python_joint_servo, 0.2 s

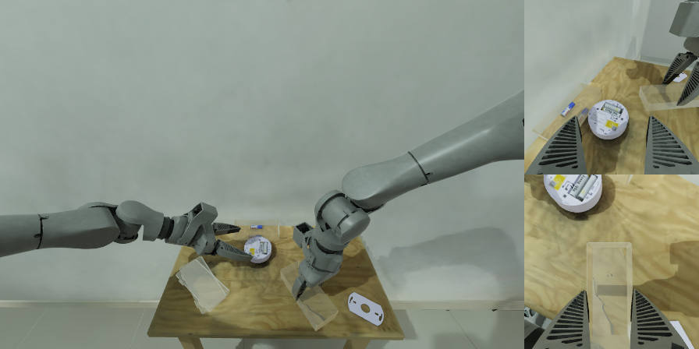R joints 57 -37 -136 -121 142 -23 -44, 389 -97 42, 12 6 -99, 47 -88 0, 75. L joints -24 75 109 -106 -57 2 -27, 509 99 101, 30 -74 -60, -93 -37 0, 114. Base. Camera 46 27 658, 84 1 -54, 0 -100 -1
right.servo_j([0.987, -0.649, -2.376, -2.110, 2.477, -0.402, -0.760])
right.gripper.move(0.075)
left.servo_j([-0.423, 1.309, 1.895, -1.857, -0.986, 0.030, -0.469])
left.gripper.move(0.114)
base.move(0.000, 0.000, 0.000)

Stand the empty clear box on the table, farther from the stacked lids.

right.servo_j([1.022, -0.663, -2.377, -2.133, 2.502, -0.416, -0.767])
right.gripper.move(0.071)
left.gripper.move(0.115)
